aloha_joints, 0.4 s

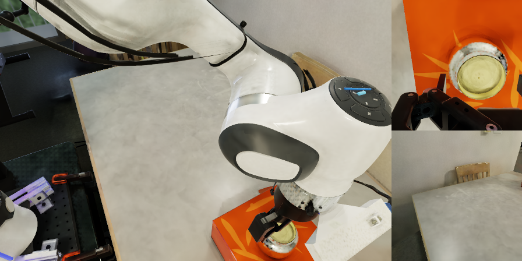R joints -1 27 -31 -108 19 130 -134, 547 -311 161, 0 0 -100, -100 0 0, 87. Camera 310 -411 673, 30 59 -75, 89 -45 0
[-0.015, 0.463, -0.548, -1.885, 0.331, 2.268, -2.340, 0.99]

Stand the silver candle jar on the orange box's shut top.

[0.010, 0.417, -0.576, -1.870, 0.289, 2.215, -2.310, 1.00]
